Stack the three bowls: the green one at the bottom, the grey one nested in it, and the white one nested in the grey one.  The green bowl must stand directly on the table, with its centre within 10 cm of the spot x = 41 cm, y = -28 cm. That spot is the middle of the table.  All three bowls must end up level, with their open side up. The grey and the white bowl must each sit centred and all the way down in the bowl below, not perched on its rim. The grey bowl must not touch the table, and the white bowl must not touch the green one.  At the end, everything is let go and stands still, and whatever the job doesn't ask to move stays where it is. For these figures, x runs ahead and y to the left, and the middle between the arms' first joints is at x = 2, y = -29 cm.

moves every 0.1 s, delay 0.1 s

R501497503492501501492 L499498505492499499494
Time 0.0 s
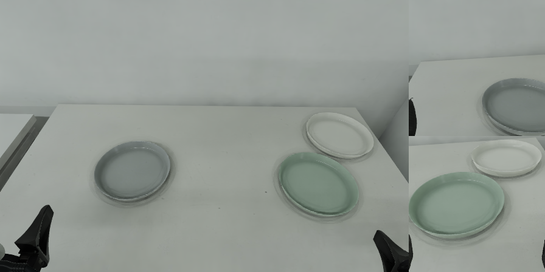C544 R582598296499536593600507498089 L434583297498511599600503502089

R502494506485502501492 L497497510484497499494
R503489511480503502489 L497493516479496498491
R504483516479503503492 L497488519479496497493
R505485522479502504488 L499489523479497496491
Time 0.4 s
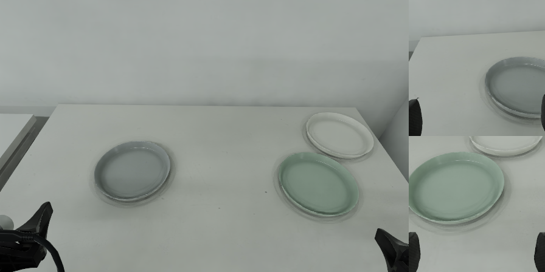C544 R582598298500555584600508494074 L433584301495533594600503504078

R505488526478502506492 L500492526478498496493
R504493532479499508488 L501495529478499494490
R504496536480498510491 L502498531478500493493
R505502539481498511487 L504501533479502492491
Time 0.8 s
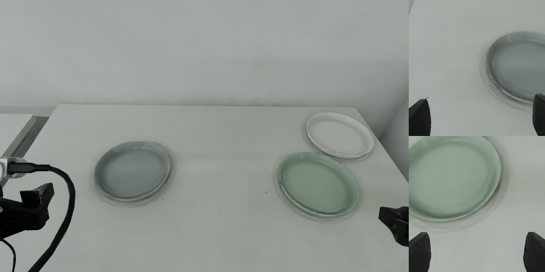C544 R584597305498572569599511491061 L432584308495554584600501506067

R506506540481499513491 L505504534480503491493
R503504528487499511500 L504501525487502493500
R503506526489499511491 L505502523488502493493
R503509527489498513492 L505504524488503492493
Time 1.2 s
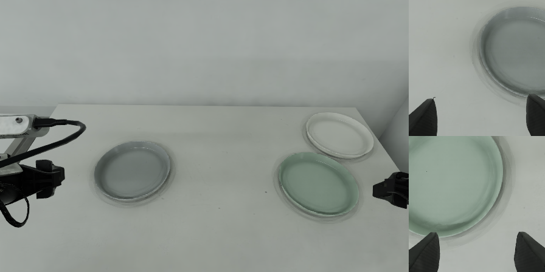C544 R587601317490584553597519487048 L432588318500573569600495504058

R503509528490498513500 L505504524488503492500
R504512528491498514491 L506506524488503491493
R504514527492498516491 L507507524488503489493
R504515527492498517495 L508509525488504488500
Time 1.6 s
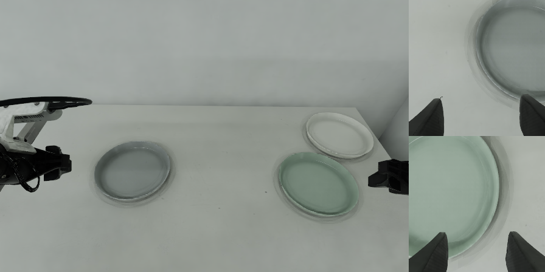C544 R591608327481588543595528484037 L432594326507582557599490503049

R499505517495497513500 L509512526488505487493
R493494507498497509500 L510513526489505486493
R489486500500497507500 L510511522490504486500
R489483498501497506500 L511507517492504487493
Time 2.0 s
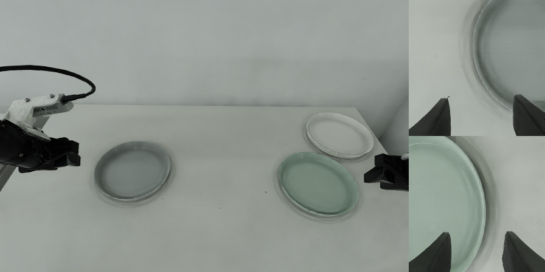C544 R594615334475589537592534481034 L431604337518589542598479502041

R488484497501498506500 L512502512494504488493
R488484496501498506500 L512497509496504489500
R489485496501498505500 L512493506497503490500
R492488497501498504500 L513490504498503491500
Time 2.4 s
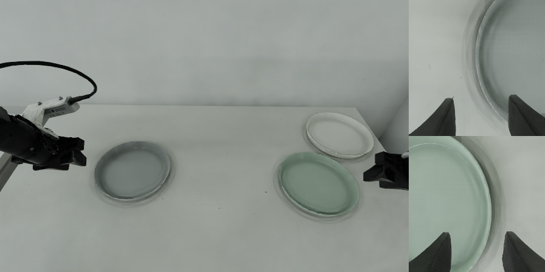C544 R593613333472589537591536481034 L431610342524590535596473503035

R495493498 L513487503499503491500
R497497498 L514486502499503491500
R498499499 L514485501499503491500
L514485501499503491500
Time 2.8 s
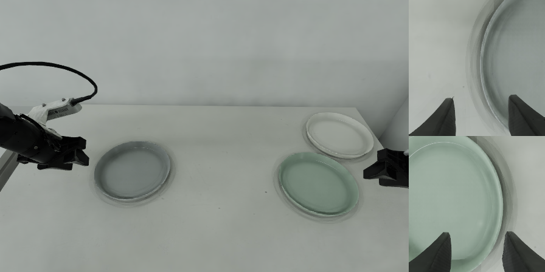C544 R591611333470588538591539483034 L431613344527591533596471503035

L514483500499503491500
L514480498500502492500
L514478497501502493500
L514477496501502493500
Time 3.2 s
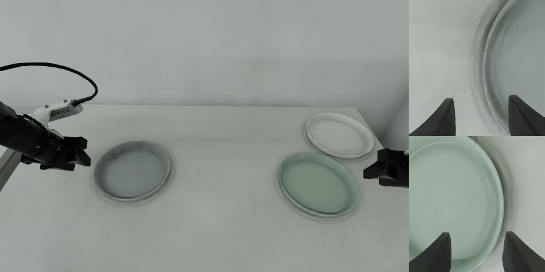C544 R591610333470587538591539483034 L431615345529591530595469503035

L514476496501502493500
L514476496501502493500
L513479495501502494500
L510485496501501496500
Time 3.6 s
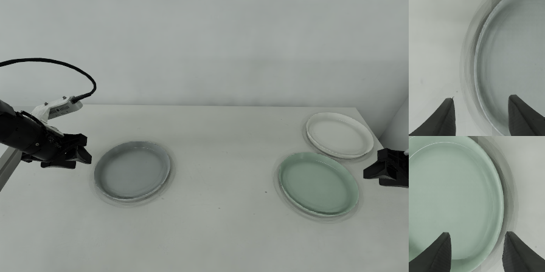C544 R591610333470587538591539483034 L433612345532589531594465502035

L506492496
L503497498
L502500498
hold
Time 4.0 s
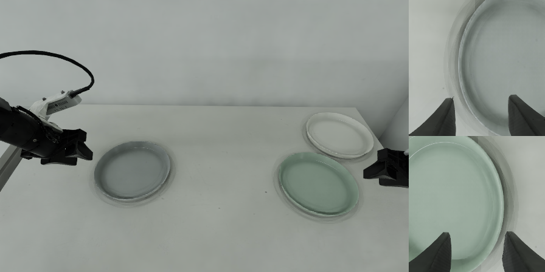C544 R591610333470587538591539483034 L434609345534589531593464501035

hold
hold
R504510506 L499510507
R507521513 L498520515
R509528517 L497526520
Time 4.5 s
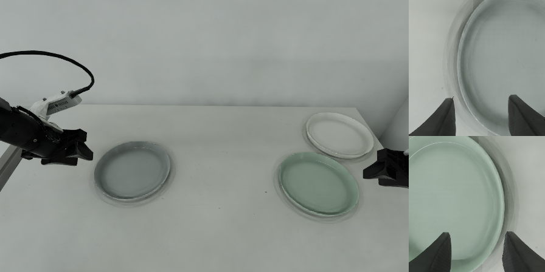C544 R591612333468587537590540484034 L434611345535588530593462502035

R511529519 L496528522
R509526517 L498526519
R505524514 L501524515
R501522509501500498495 L504521511501501501495
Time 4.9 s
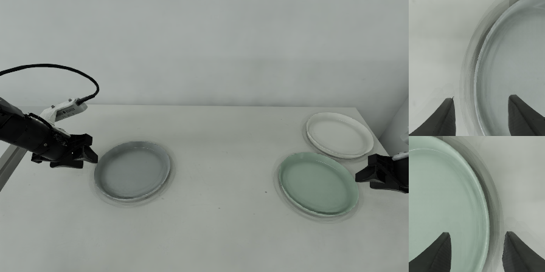C544 R593621338468587537590540483034 L433619350536589530592462503035

R497519507501499498495 L505519508501501501495
R495517503500499499495 L505516505501501501495
R495516501 L504513503
R496512499 L504511501
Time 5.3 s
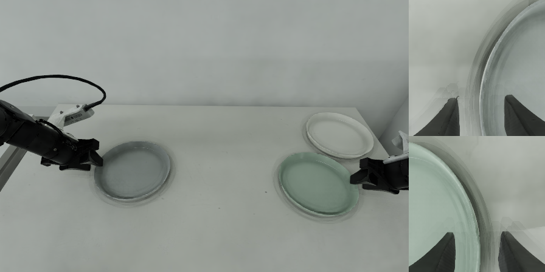C544 R593626340469587538590539483028 L434624352536588531592462502029

R496510499 L503510500
R497506499500499499494 L502508499500500501494
R498505498499499499494 L502506499500500501494
R499504498499499499492 L501505499500501501492
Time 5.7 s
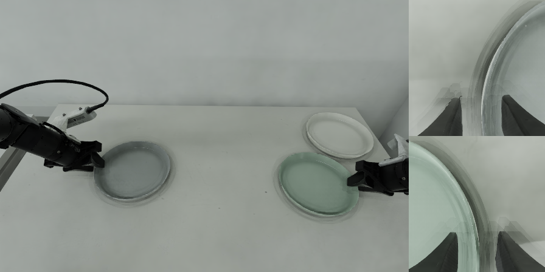C544 R592628341470587539590539482022 L435626353535588531592462502023

R499503498499499500494 L501504499500501501494
R499503497 L501504498
R499503497 L501504498
R499503498 L501503499
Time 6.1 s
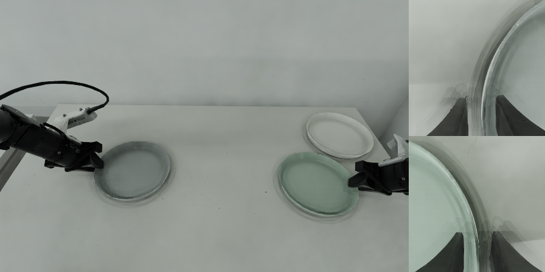C544 R592628341470587539590539482017 L435626353535588532593462502018

R499502498
R499501499500499499494 L500501500500500501494
R499500499500499499494 L500500500500500501494
R500500500500499499492 L499500500500500501492
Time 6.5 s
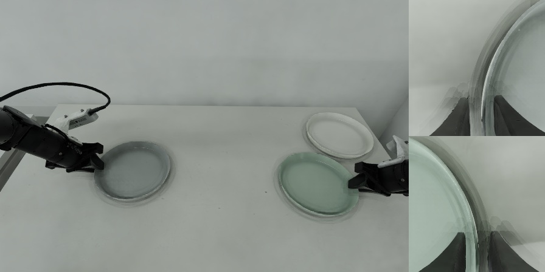C544 R592629340469587538590539483011 L436627353535588531593463502013

R501500500500499500494 L499500499500500500493
R501499500500500500495 L499500499500500500495
hold
hold
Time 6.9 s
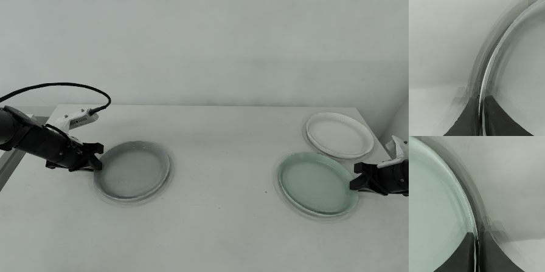C544 R592629340469587538591539483002 L436627353535588532593463502003

hold
R501500500500500500504
R501496500 L500493499
R501492500 L500485499
R500484500 L500471500
R500477501 L501459501
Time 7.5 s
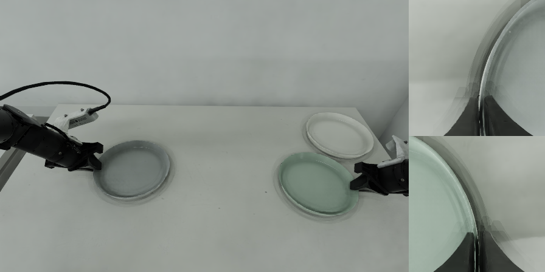C544 R592628340470588537591538483002 L435625352534589531593464501003

R500471502 L501449502
R500469503 L501446503
R500477502 L501462502
R500485502 L500477502
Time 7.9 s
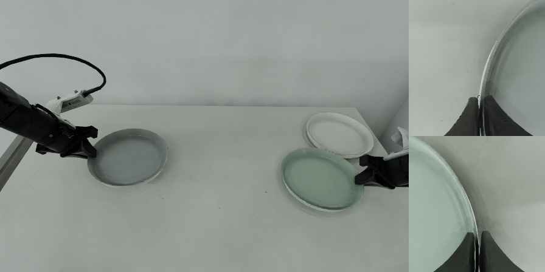C544 R592621340470588536591538483002 L436611352534589530593464500003

R500491502 L499489502
R501493503 L499492503
R501493504 L499491504
R501493504 L499491504
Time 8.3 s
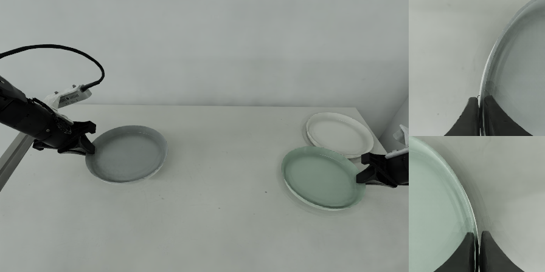C544 R592621339469588536591538483002 L436611352535589529593464501003

R501494503 L499492504
R500495503 L499495503
R500498502 L499497502
L500499501
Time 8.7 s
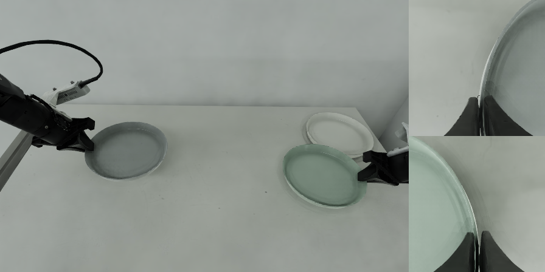C544 R592619340470588537591538484002 L436609353535589531593463501003

hold
hold
hold
hold
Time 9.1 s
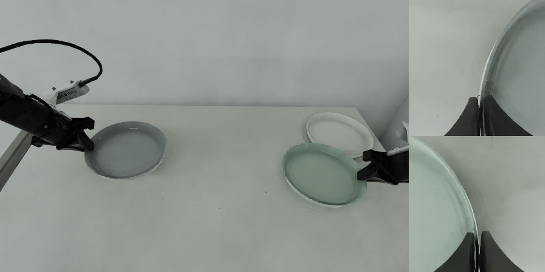C544 R592619340469588537591539483002 L435609353535589531593463501003

R485501503500497500500 L507498500
R471501507500493500500 L513496500499500499500
R459501510500491500500 L518495499
R469501508500493500500 L515497499
R469503508500493500500 L510499499
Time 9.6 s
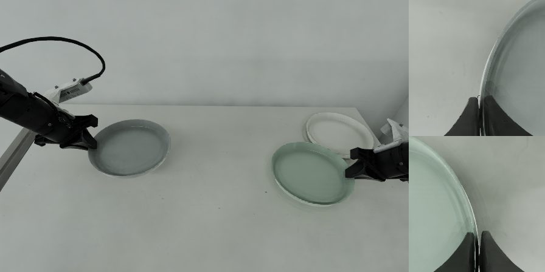C544 R582619342466587535591540491002 L439607353535588531592462503003

R467505509500492500500 L504501499
R459506511500491500500 L502501499
R469506508500493500500
R469506508500493499500
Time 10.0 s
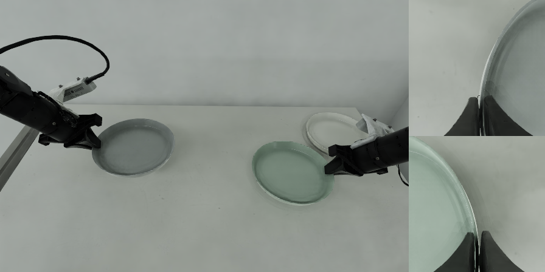C544 R572619344462587532591540499002 L440607353536588531592462503003

R467505510500493499500
R463505511500492499500
R459506511500491499500
R458507510500490499500
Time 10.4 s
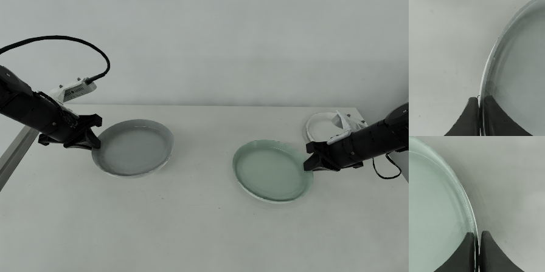C544 R559619347458586528591542506002 L440607353535589530593462502003

R466506509500491498500
R465505509500491498500
R463505509501490498500
R472504506501492499500
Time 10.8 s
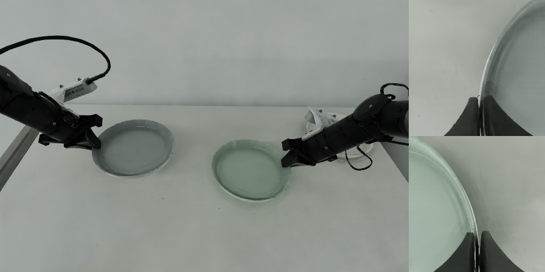C544 R548620350456587524590542514002 L440607353535589530593463502003

R472504505501493499500
R470504506501493499500
R476503506501495499500
R477505505500496498500
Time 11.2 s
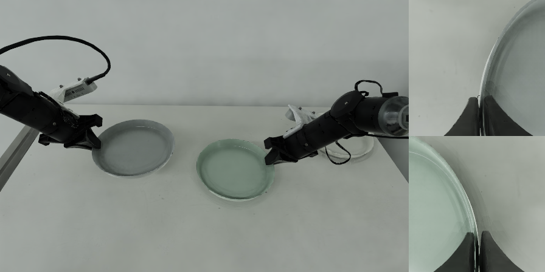C544 R539621352454586522589542520002 L440607353535589530593463502003

R478506504500497498500
R482505504
R485506503
R487507504
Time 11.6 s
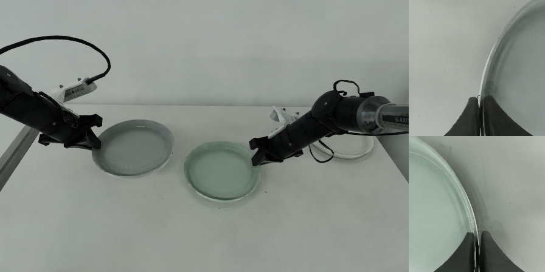C544 R532624353454587518588542521002 L440607353535589530593463502003

R489507504503499499500
R492504505503499499500
R494503506504500499500
R495504505504500499500
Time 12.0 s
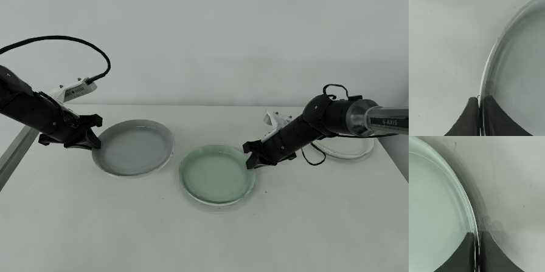C544 R530627353454587517588542521002 L440607353535589530593463502003

R495505505504500499500
R495504504503499499500
R497504503503499499500
R497504503503499499500
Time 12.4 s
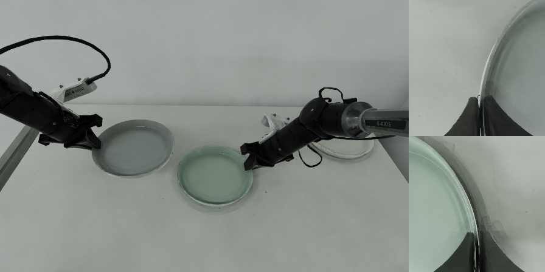C544 R529628353454587517588542521002 L440607353535589530593463502003

R498502504504499499500
R498501503503499499500
R498501503503499498500
R499500502503499498500
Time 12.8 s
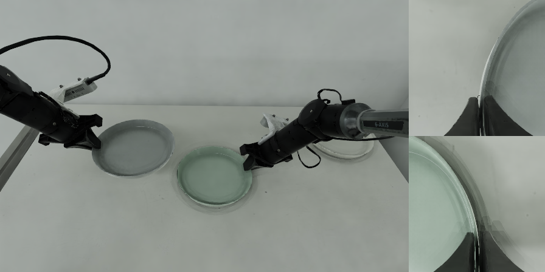C544 R528629353454587518588542521002 L440607353535589530593463502003

R499500502503499498520
R499500502503499498520
R499500502502499499512
hold
